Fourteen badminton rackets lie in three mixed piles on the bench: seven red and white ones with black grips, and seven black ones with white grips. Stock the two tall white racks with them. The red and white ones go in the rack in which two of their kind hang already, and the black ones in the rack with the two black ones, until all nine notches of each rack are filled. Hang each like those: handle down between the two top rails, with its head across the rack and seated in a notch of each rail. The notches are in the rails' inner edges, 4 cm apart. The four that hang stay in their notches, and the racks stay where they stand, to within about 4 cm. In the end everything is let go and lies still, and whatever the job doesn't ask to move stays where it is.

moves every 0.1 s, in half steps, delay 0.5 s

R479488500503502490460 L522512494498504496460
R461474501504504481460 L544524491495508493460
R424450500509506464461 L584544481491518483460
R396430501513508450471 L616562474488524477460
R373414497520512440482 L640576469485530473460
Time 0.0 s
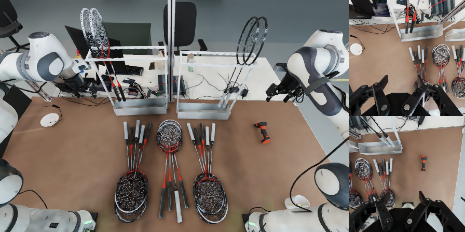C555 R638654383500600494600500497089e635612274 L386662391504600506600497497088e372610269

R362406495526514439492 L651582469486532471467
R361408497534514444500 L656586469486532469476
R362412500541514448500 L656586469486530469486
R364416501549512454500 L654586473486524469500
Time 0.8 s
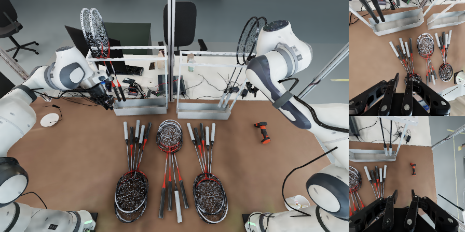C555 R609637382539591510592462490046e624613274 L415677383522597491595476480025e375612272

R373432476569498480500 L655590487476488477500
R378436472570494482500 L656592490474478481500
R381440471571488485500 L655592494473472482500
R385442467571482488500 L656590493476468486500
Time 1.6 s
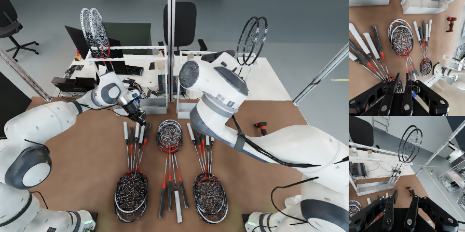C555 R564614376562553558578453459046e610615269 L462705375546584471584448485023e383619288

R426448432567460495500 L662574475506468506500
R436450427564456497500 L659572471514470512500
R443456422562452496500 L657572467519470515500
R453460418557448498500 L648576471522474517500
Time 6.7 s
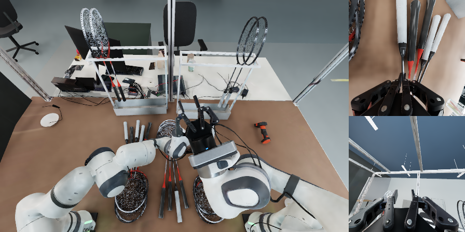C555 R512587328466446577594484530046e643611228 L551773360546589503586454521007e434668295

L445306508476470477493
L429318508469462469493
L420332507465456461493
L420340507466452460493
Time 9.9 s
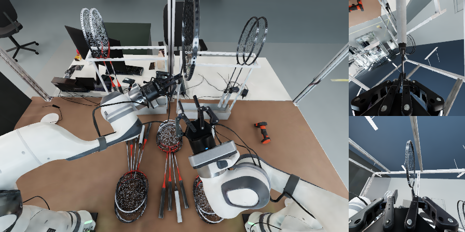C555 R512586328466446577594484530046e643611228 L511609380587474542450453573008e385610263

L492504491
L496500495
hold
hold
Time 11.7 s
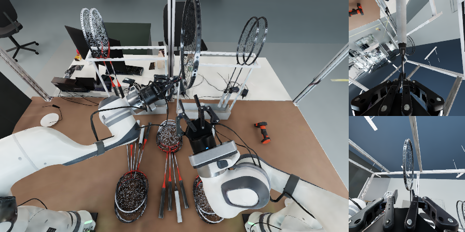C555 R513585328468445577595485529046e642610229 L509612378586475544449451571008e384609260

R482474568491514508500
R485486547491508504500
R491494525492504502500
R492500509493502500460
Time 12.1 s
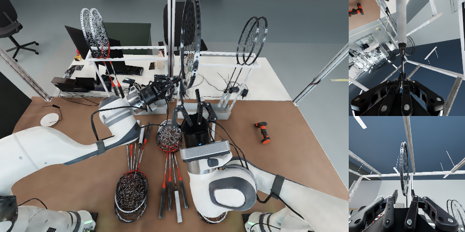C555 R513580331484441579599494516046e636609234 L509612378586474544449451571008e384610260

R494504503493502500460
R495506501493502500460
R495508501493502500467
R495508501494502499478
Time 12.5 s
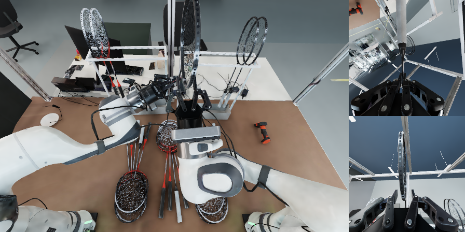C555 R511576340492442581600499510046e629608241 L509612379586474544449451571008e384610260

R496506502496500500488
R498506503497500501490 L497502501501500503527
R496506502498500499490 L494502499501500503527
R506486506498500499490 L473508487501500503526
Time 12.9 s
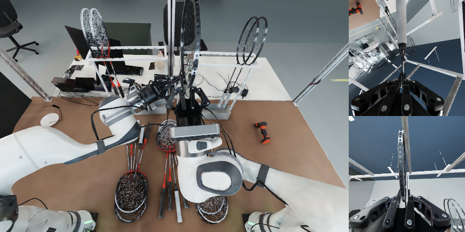C555 R510575340492443581600499509018e628608241 L509612379586474544449451571008e384610260

R519460506502502501490 L452516475501500503517
R540418511502504501490 L415528456501500503508
R554390515503504499490 L382538437
R569364516503504499490 L362544423
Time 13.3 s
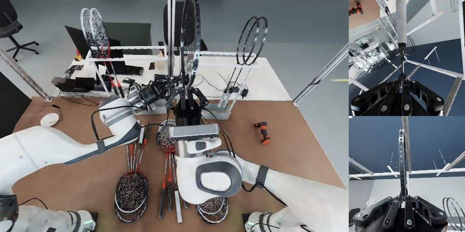C555 R510576341493444583600500508011e628608241 L509612378586474544449451571013e384610260

R580350518504506500490 L352546413
R586348524504506500490 L369542416
R584354530504504498490 L388536422
R584370546502504497490 L424526440
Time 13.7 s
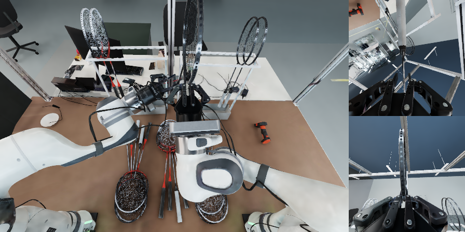C555 R512571342495445583600500506011e628608241 L505613378586474544449451571035e383609256

R586382559 L451520456
R587400573501502498490 L471514470
R586412584 L480510479
R580432590498502499490 L481508485
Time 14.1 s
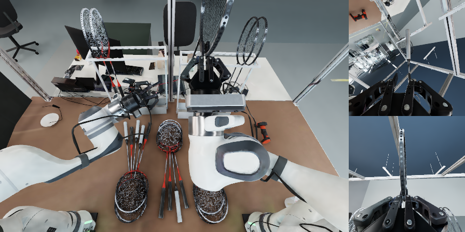C555 R523550346499443582600501502011e630608240 L489617370586474545449451570035e378608242

R573446595 L481508485
R553462581 L482506487
R537474567 L487504490
R519484543 L492500493
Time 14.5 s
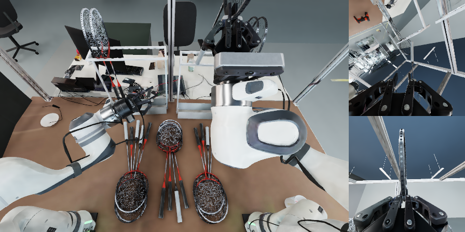C555 R536533354501443582600501500011e632608241 L483619366586475545449450570035e376609234

R506490522 L498498496
R502492508
R501494503
R502494501 L502500504
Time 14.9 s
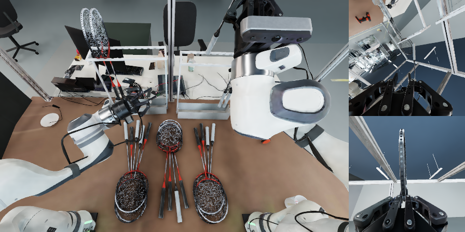C555 R547525367503444583600501498011e631608245 L481620364586475544450450571035e376609233

R503494502 L502502504
R503496502 L502502504
R505498503 L502502504
L502502504
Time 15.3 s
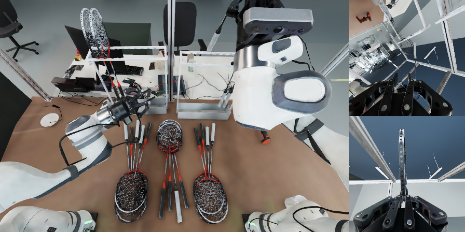C555 R549524371503444583600501498011e630608247 L480620363586475544450450571035e376609231

L502502504
R498500496 L502502504
R498498496 L502502504
R498498496 L502500504
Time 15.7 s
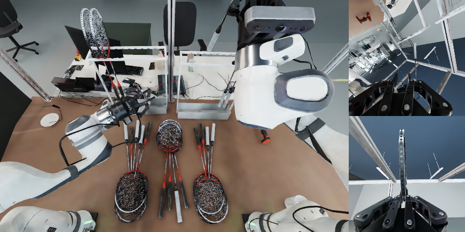C555 R549524371502444583600501499011e630608247 L480620363586475544450450571035e376609231

L502500504
L503498502
L503498502
L503496502
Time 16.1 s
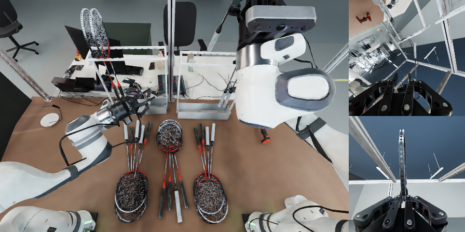C555 R549524371501444583600501499011e630608247 L480620363586475544450450571035e376609231

L503496502
L503496502
hold
hold
hold
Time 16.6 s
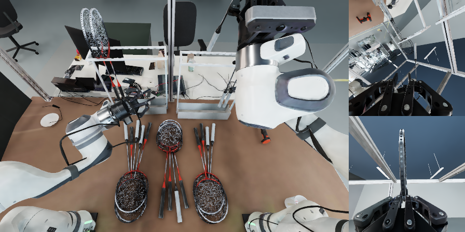C555 R549524371501444583600500499011e630608247 L480621364586475544450450571035e376609231

hold
hold
hold
hold
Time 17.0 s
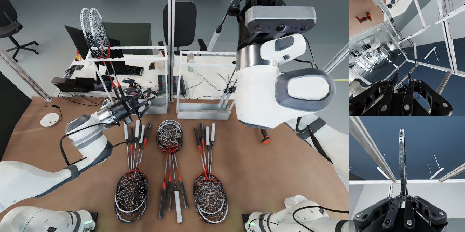C555 R549524371501444583600500499011e630608247 L481620364586475543450450571035e376609231

R508522514
R513542526497500501490
R523572548495500501490
R531596564492500502490
R540610576490500501490
R548618585489500503490
R555620594487500502490
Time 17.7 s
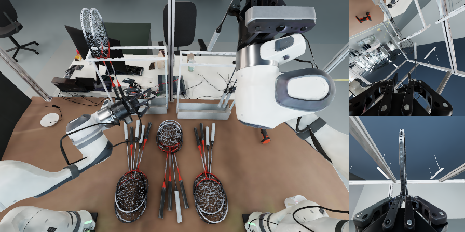C555 R549524372501443582600500499011e631608247 L481620364586475543450450571035e376609232

R557622602486498501490
R557622606482498499490
R558622609481498501490
R557622606479498500490
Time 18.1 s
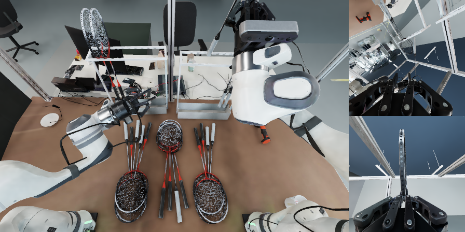C555 R553536382502446584600501499011e631608248 L481620364587475543450450571035e376609232

R554622602478496501490
R556622599477496500490
R557620597474496501490
R558620593474498501490
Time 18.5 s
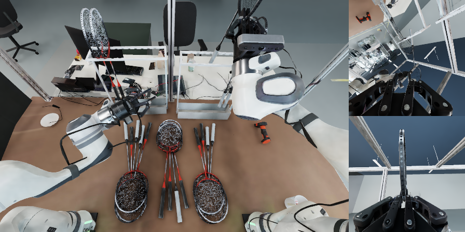C555 R561554397503452588600501498011e631608251 L481620364587475543450450571035e376609232

R559620591471498502490
R554618584471498502490
R550618582471498502490
R542616575470498504490
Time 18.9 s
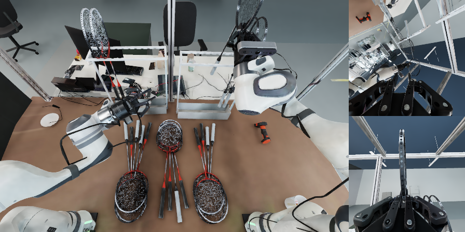C555 R570572414502462592600501498011e630608256 L481620364586475543450450571035e376609232

R536614569472498505490
R530612561474498506490
R524610555474498506490
R519594543477498508490
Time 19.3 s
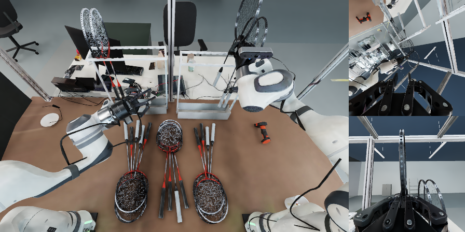C555 R579591427502475597600500498011e629609262 L481620364586475544450450571035e376609232

R515578534480500507490
R509546521487500506490
R504522514493500505490
R501504505495498504490
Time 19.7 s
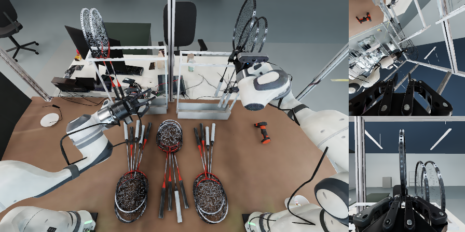C555 R585609436502488599600498498011e628611269 L481620364586475544450450571035e376609232

R502498504497498505490
R502498504497498505490
R503500502497498505490
R502500504497500505490
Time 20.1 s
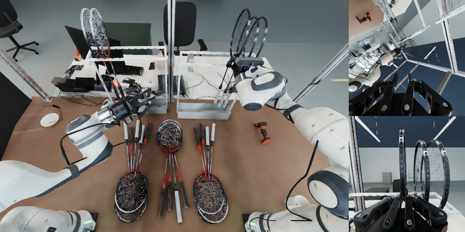C555 R587621441502496600600499498011e627612273 L481620364586475544450450571035e376609232

R502502504
hold
R497502501
R496502500
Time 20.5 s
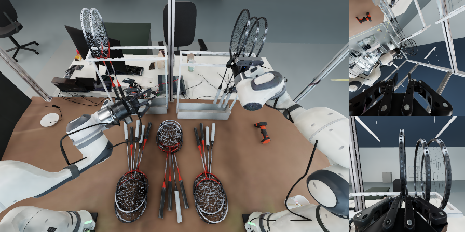C555 R587621441502496600600499498011e627612273 L481620364586475544450450571035e376609232

hold
hold
hold
hold
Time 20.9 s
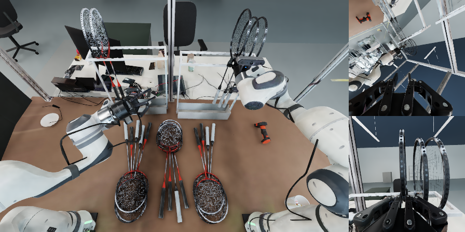C555 R588621442502497600600502498011e627612274 L481620364586475544450450571035e376609232

hold
hold
hold
hold
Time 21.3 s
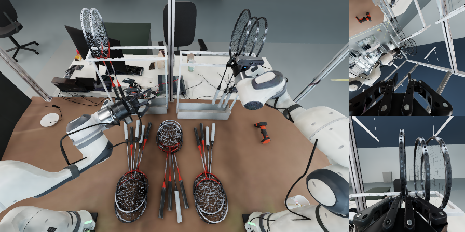C555 R587621442502498600600502498011e627612274 L481620364586475544450450571035e376609232

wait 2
R507508495 L505496503500504504512
R512516491 L510494506501510510512
R514526487 L522488510503520518509
R516532484503500499490 L529484519502530524500
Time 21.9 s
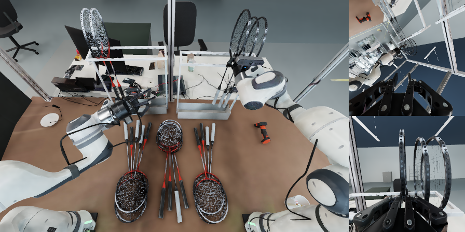C555 R587621442502498600600502498011e627612274 L481620364586475544450450571035e376609232

R514532483 L534478533501536531500
R512528484 L539476541501542535500
R510516483505502503490 L545476542503544539500
R505508482505502503490 L548478541504542541500
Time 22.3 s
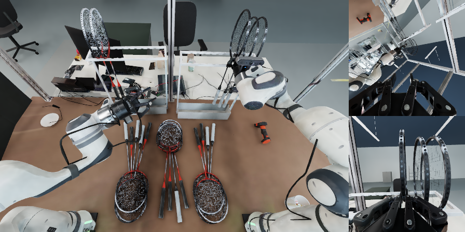C555 R588622442502498600600501498011e627612274 L482619363588477542453448571047e376609232

R507506483 L551480540506538545500
R507506483 L551480536509534549500
R506506485 L551482531512526551500
R506506485 L550482529514520552500
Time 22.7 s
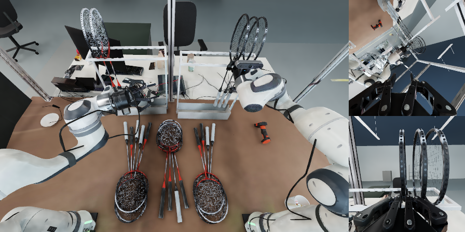C555 R589626442502498600600500498011e627612274 L487615364596492527474439575047e377608239

R505504487 L546484524516516553500
R504502489 L543486522518512554500
R501498494501500503518 L539490520520506553500
R499494497502500501518 L537494519521502551500
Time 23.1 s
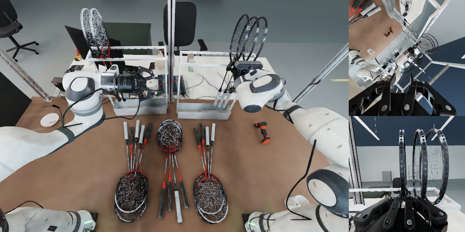C555 R589627441502498600600500498011e627612273 L494611368598514511502430572047e379608252

R498494476502500501517 L533500514525498549500
R496500451500498500508 L530504512525496549500
R492508405 L525508509528492548500
R488510369497500501500 L521508507529490546500
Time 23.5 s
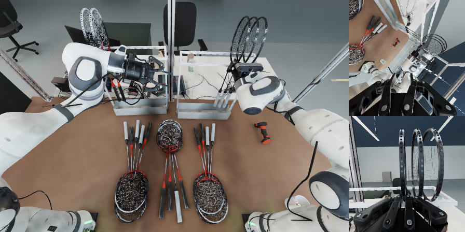C555 R590628440503497600600501497011e628612272 L500606370591539510525425562047e381610262

R460524348489500503500 L518510505532488546500
R434536340481502505500 L515512506532486546500
R404554362470504504500 L510512506532484546500
R382566389464504502500 L509514505533482544500
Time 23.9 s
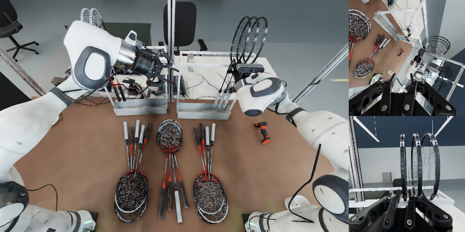C555 R590627436502496600600501498028e629611268 L505603370579557520543424549047e385611268

R369574411459504504500 L504514505535482543500
R362578428456502505500 L502514504535480543500
R362582431452496507500 L496514502538478542500
R364584432450492511500 L495512501539478541500
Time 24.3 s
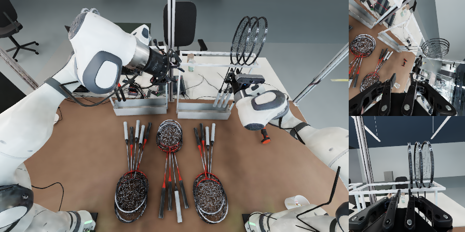C555 R581629416501501600600505499028e632608254 L509600368565567537557425535047e389613269

R371592428447486516500 L490512501540478539500
R375596424445482519500 L486512501541478537500
R382604416445476524500 L482514499543476538500
R386606409444470530500 L477516496545476537500
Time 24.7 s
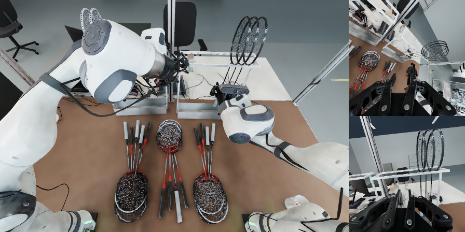C555 R561639400502520598600509497028e632608247 L511598366548567556569431523047e393614268

R393608405443464534500 L472516493545476537500
R401608404444462537500 L465514489548478537500
R401606411447466536500 L454510483550478533500
R399604419450470536500 L447504479553480532500
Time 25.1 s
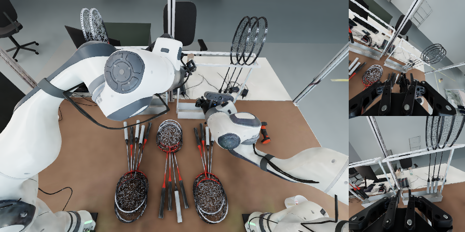C555 R542654386494544590599517498028e631608248 L513596363533559574579440512047e396614266

R386606433452474532500 L439502474554480531500
R377606448456478528500 L434502471556482532500
R368608469462484522500 L429502467557486530500
R361608485467490518500 L427500463558488528500
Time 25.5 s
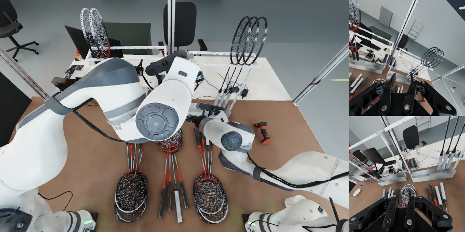C555 R528673368475566570595532505028e631608249 L515595359521543588588452503047e397613263

R353606503470496513500 L423500458557492526500
R344604519473500510500 L422498455557496526500
R336606526474500508500 L421498453558504524500
R334610525472500505500 L419498452558508524500
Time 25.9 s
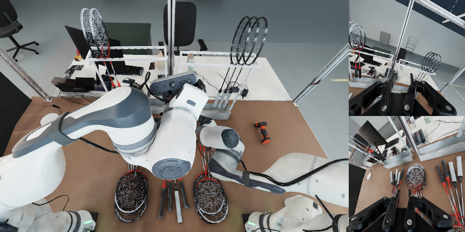C555 R514693352458579545589545504028e627609254 L514593354513521597594467495047e393611257

R333614522470500504500 L414498453556514523500
R333616522469502505500 L409500453553516524500
R338616525471502506500 L407500454552520523500
R343618528474504506500 L406500451549522523500
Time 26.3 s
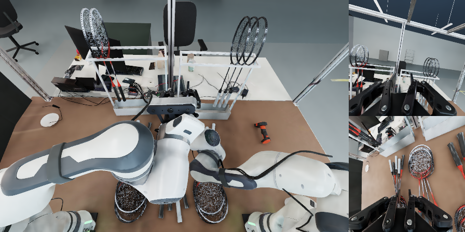C555 R497712345455585528588548497028e613613263 L509591347512495599598483488047e386609249

R355620532477504508500 L410502456544520520500
R362620536482506508500 L415504459537518516500
R373618536486506508500 L427504470528514511500
R382616536490506510500 L440504480523512508500
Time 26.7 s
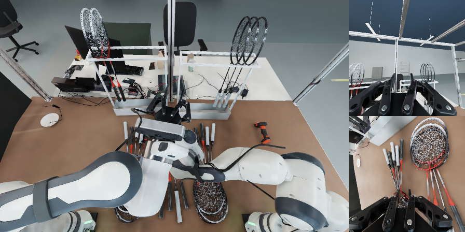C555 R478730341456589514589545490028e595623273 L504589338523470592597501476047e375608239

R399596536494506510500 L454504492514506503500
R416578535497506510500 L464506502507504500500
R436546535498506508500 L474506508
R452520532500504507500 L477504512
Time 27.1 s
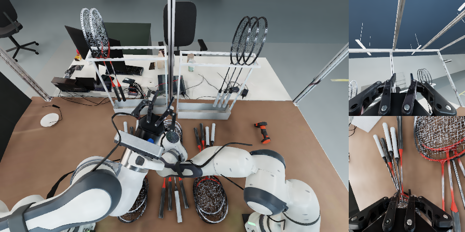C555 R462749339458591504589542485028e581639282 L496587330538454580592518466047e364610228

R466502531500504507500 L479504513
R474494529500504507500 L479502513
R480496528501504505500 L481502512
R481500526500504504500 L487500506
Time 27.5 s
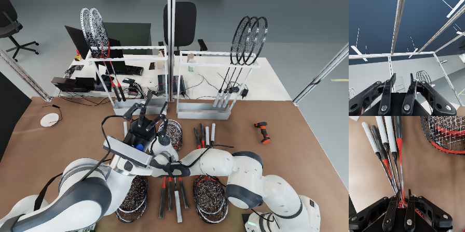C555 R452764340457590501589543483028e572654286 L492587327543450575590524464047e359612224

R484502523500504504500 L492500502
R489502519
R493500512
R497498505
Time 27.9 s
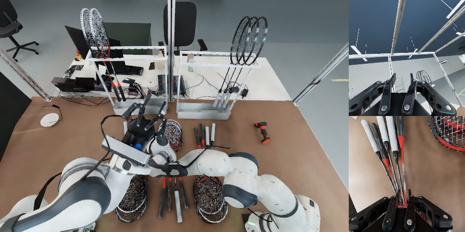C555 R448765341456590501588544483028e570658287 L491588328543450575590524464047e358612224

hold
R499496497
R502498497
R504500498
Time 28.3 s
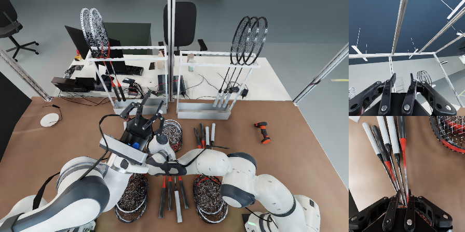C555 R447766343455589502587545481028e570660288 L489588328543449575590523464047e358612223

R505500499
R505500499
R505500499
R504500498
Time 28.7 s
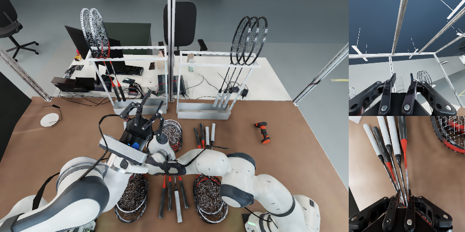C555 R446765344454589502587545481028e569661288 L489588328543449575590523464047e358612223

R504500498
R507508495500496500500
R511514493500492500500
R512520491500490500500
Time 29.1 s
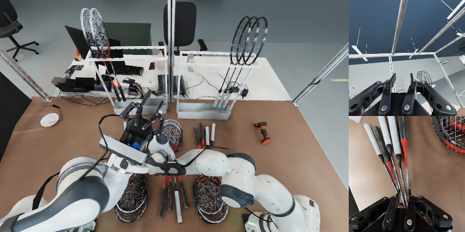C555 R446765344454589502587546482028e569661288 L489588328543449575590523464047e358612223

R512520491500490500500
R507512492497492501500
R503506495
hold
hold
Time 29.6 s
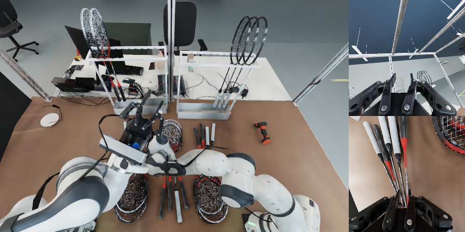C555 R447767343455589501588545484028e569661288 L489588328543449575590523464047e358612223

R498500496
R498500496
hold
hold
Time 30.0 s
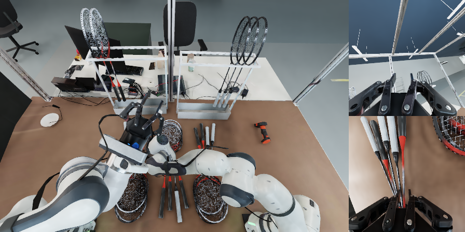C555 R448769343455590500589544488028e569661288 L489588328543449575590523464047e358612223

hold
hold
hold
hold
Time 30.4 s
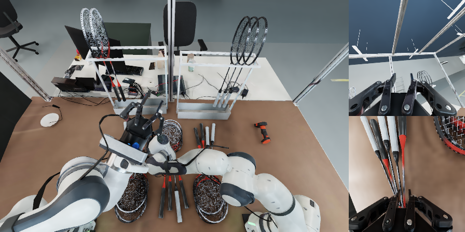C555 R448768342455589499589545488028e570661289 L489588328543449575590523464047e358612223

hold
hold
R495510501
R488520500
